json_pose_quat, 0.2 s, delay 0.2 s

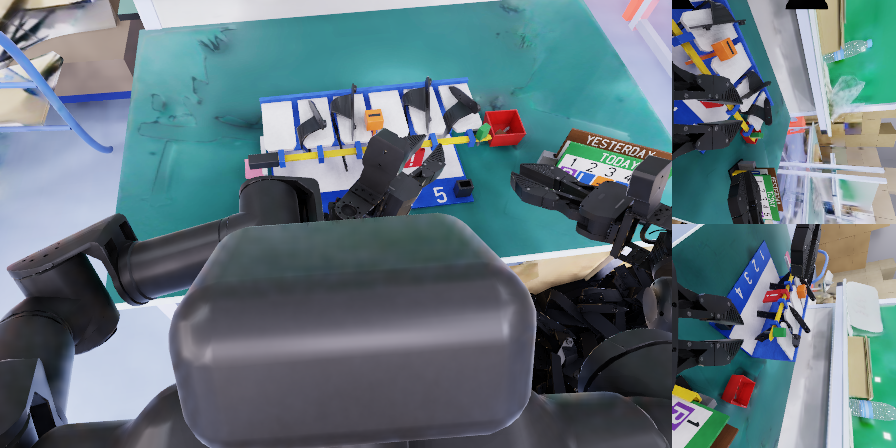R 448 -356 126, 75 56 -35, 60 -80 0, 22. L 465 -178 196, 76 -58 -30, -63 -77 -9, 24. Camera 5 4 775, 50 -4 -87, -7 -100 0
{"right": {"position": [0.448, -0.356, 0.126], "rotation": [0.180, -0.779, -0.259, -0.543], "gripper": 0.022}, "left": {"position": [0.465, -0.178, 0.196], "rotation": [0.163, 0.751, -0.295, 0.568], "gripper": 0.024}}

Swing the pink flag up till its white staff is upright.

{"right": {"gripper": 0.024}, "left": {"position": [0.442, -0.133, 0.214], "rotation": [0.077, 0.789, -0.238, 0.561], "gripper": 0.025}}
